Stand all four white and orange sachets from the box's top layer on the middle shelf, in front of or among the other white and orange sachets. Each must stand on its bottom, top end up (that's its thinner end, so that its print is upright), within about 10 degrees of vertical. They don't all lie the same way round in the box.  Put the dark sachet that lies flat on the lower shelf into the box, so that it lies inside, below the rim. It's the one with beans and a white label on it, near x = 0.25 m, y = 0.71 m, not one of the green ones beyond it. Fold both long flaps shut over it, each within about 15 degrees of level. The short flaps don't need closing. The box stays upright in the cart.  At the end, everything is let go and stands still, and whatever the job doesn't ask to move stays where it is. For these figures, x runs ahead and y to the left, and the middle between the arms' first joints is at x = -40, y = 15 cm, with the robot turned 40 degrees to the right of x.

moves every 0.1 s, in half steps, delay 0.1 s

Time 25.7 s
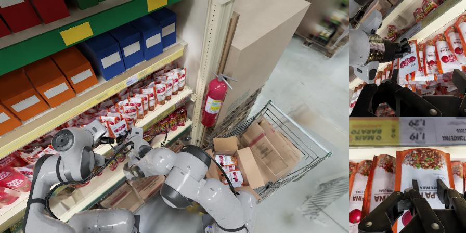C556 R420766401447557562424500435036e511670303 L414712360498588547400497502088e430667211

R499500497499498497532
R499500497499498497526
R499500497499500497517
R499500497499500497508
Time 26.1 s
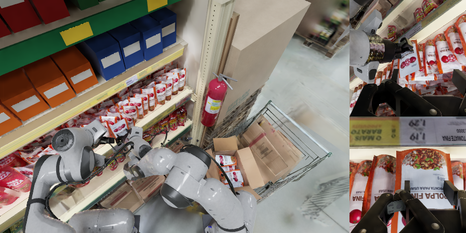C556 R420766401447557562424500435063e511670303 L414712360498588547400497502088e430667211

hold
R499496497
R499496497
R499496497
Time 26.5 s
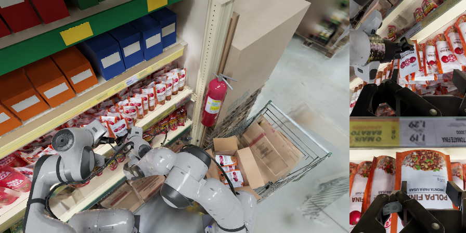C556 R420767401447558562424500435068e511670303 L414712360498588547400497502088e430667211

R501496498
hold
R503498499
R521492479
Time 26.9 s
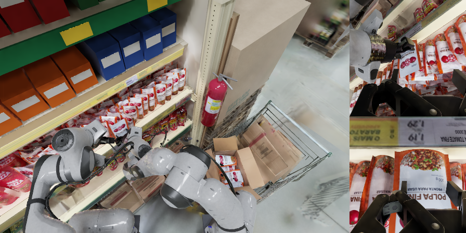C556 R419767401447558562424500435068e511670302 L414712360498588547400497502088e430667211

R540486458497500497500
R563486440492502498488
R581484429490504497488
R593484424489506496491
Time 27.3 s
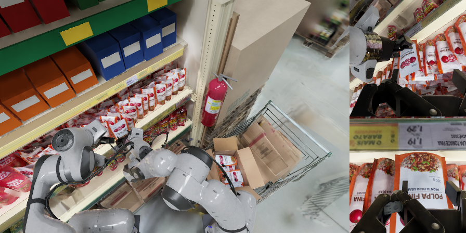C556 R422766397448559561424499435061e513667300 L414712360498588547400497502088e430667211

R579486437490506497500
R583500448484510499500
R592514460479516500500
R597522470475520500500
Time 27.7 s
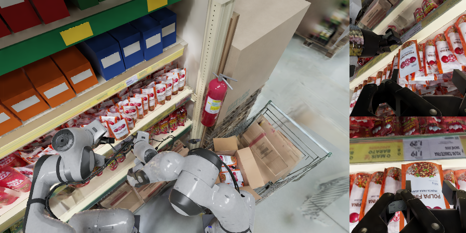C556 R432765389451564560421497439056e519660296 L414712360498588547400497502088e430667211

R600528475470526501500
R601528477467528504500
R592526481471526506500
R594526481471528506500
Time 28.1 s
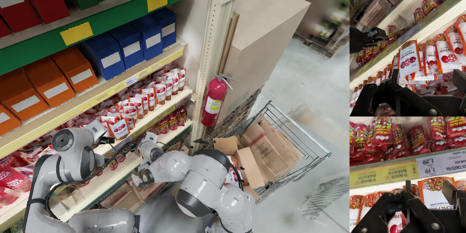C556 R446770387458572556414490449056e524656294 L414712360498588547400497502088e430667211

R596528480469528505500
R588526479471526506500
R590526480471528506500
R592526481468530507500
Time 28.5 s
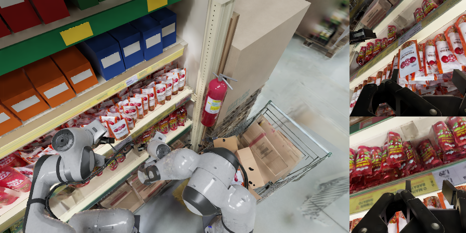C556 R459775386465579550409483463056e530653295 L414712360498588547400497502088e430667211

R584524480471528506500
R586524479471528506500
R590524480471530506500
R584522480473528506500
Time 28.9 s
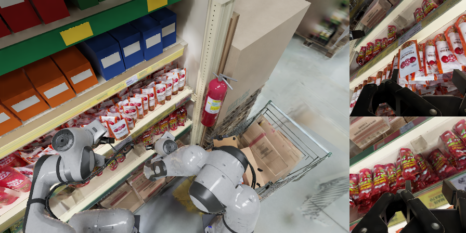C556 R473781384471586541405477480056e536650296 L414712360498588547400497502088e430667211

R586524481473528506500
R589526482471530506500
R585524483473528506500
R587524483473528506500
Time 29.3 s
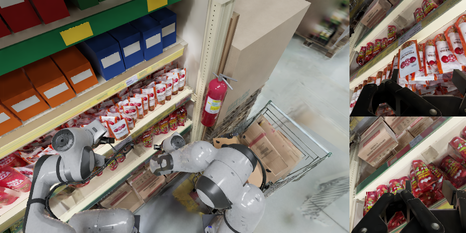C556 R483785382474591533403474495056e541649298 L414712360498588547400497502088e430667211

R589526484475528505500
R588526486475526505500
R591526484475526505500
R593528485475526505500
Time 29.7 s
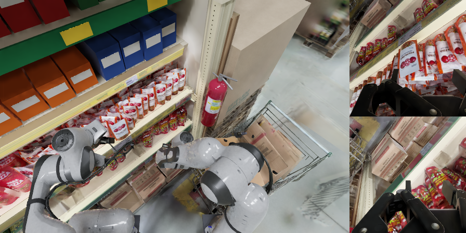C556 R496790381476594523405472513056e545648299 L414712360498588547400497502088e430667211

R593528485477526505500
R597528486477526505500
R598530487477526505500
R600532487477526505500
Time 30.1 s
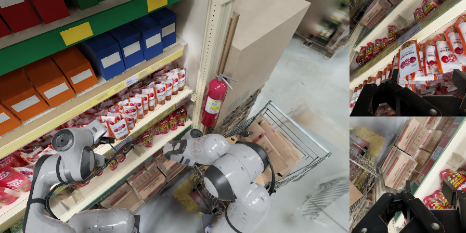C556 R508794379475596514408472529056e548648301 L414712360498588547400497502088e430667211

R576522492484520503500
R576526492485520502500
R579530489482522503500
R592538487478526504500e530508532
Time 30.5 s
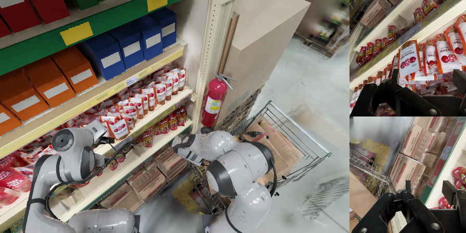C556 R520798377473596507413473542056e552648303 L414712360498588547400497502088e430667211

R580534492483522501500e526508531
R586538493483524501500
R585542491482524503500
R590546488480524504500
